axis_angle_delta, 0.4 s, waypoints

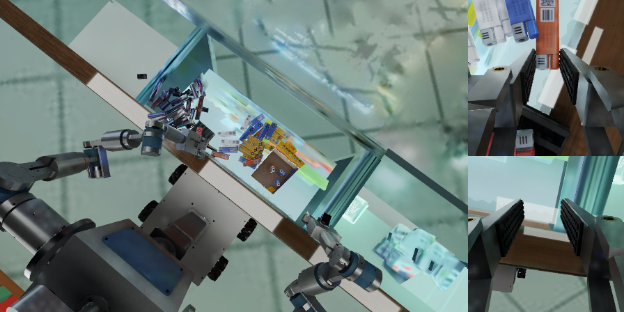R 463 -370 146, 20 -1 -98, 20 -98 5, 38. L 430 102 18, 18 -42 -89, -92 -40 0, 24. Camera 364 -69 1125, 10 8 -99, 62 -79 0

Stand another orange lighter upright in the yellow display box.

right position: 0.0 0.0 0.0; gripper: 3.9
left position: -1.6 -1.4 2.0; rotation: 0.64 0.52 0.57 0.1; gripper: 1.9
